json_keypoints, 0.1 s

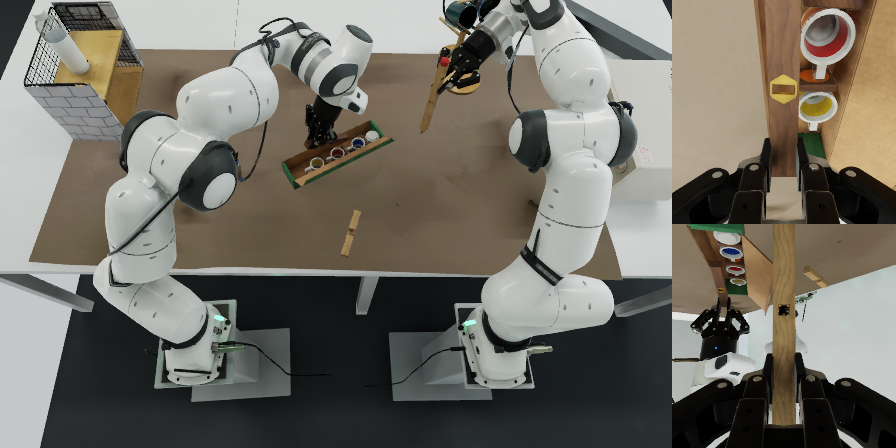R 562 -240 240, -60 70 -38, -76 -65 1, 18. L 481 96 103, -21 35 -91, -87 -50 0, 21. Camera -203 21 1079, 40 0 -92, 1 -100 0
{"right": {"points": [633.9, -324.6, 286.2, 576.8, -227.8, 240.0, 547.5, -252.5, 240.2]}, "left": {"points": [505.3, 53.4, 212.8, 462.9, 85.4, 103.2, 498.2, 105.7, 103.1]}}

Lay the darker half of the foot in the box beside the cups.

{"right": {"points": [633.6, -324.5, 286.4, 569.7, -233.5, 240.2, 554.1, -246.6, 240.3]}, "left": {"points": [518.1, 36.2, 200.1, 486.1, 71.8, 89.5, 503.7, 82.1, 89.6]}}
